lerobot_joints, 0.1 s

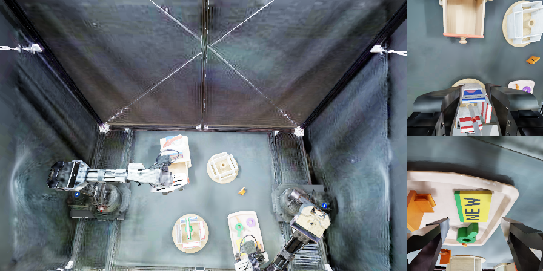R joints 56 24 16 -28 75 142, -228 -208 42, 54 17 -83, -30 95 -1, 61. L joints 0 -8 8 4 78 -104, 10 109 258, 7 -22 -97, 20 -95 23, 28. Camera -224 9 1256, 44 -1 -90, 1 -100 2
{"right_j1.pos": 56.0, "right_j2.pos": 23.6, "right_j3.pos": 15.8, "right_j4.pos": -27.5, "right_j5.pos": 74.7, "right_j6.pos": 142.1, "right_grip.pos": 100, "left_j1.pos": 0.4, "left_j2.pos": -8.5, "left_j3.pos": 8.2, "left_j4.pos": 4.3, "left_j5.pos": 77.6, "left_j6.pos": -103.7, "left_grip.pos": 47}

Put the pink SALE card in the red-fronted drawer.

{"right_j1.pos": 56.5, "right_j2.pos": 23.5, "right_j3.pos": 15.2, "right_j4.pos": -27.6, "right_j5.pos": 75.5, "right_j6.pos": 142.5, "right_grip.pos": 100, "left_j1.pos": 5.4, "left_j2.pos": -4.8, "left_j3.pos": -2.4, "left_j4.pos": -8.1, "left_j5.pos": 85.2, "left_j6.pos": -97.9, "left_grip.pos": 46}
